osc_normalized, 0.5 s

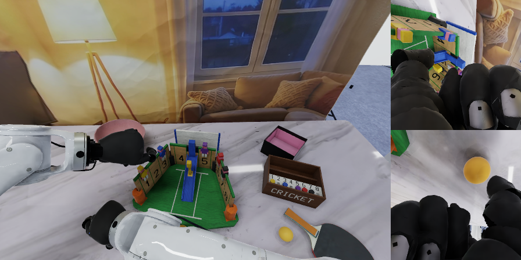R 335 244 71, 2 23 -97, -77 -62 -16, 55, tips -69 -99 192, -58 -168 207, -50 -116 104, -25 -109 113, -14 -106 107. L 481 152 223, 42 -12 -90, 37 -89 28, 30, tips -22 119 208, -9 146 209, -23 116 122, -2 109 119, 11 106 111. Camera 164 -9 619, 72 1 -69, 0 -100 -2

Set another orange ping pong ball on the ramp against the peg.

[-0.009, 0.040, -0.051, 0.005, -0.006, 0.023, -0.22, 0.000, 0.000, 0.000, 0.000, 0.000, 0.000, 0.000, 0.000, 0.000, 0.000, 0.000, 0.000, 0.000, 0.000, 0.000, 0.000, 0.000, 0.000, 0.000, 0.000, 0.000, 0.34, 0.000, 0.000, 0.000, 0.000, 0.000, 0.000, 0.000, 0.000, 0.000, 0.000, 0.000, 0.000, 0.000, 0.000, 0.000]
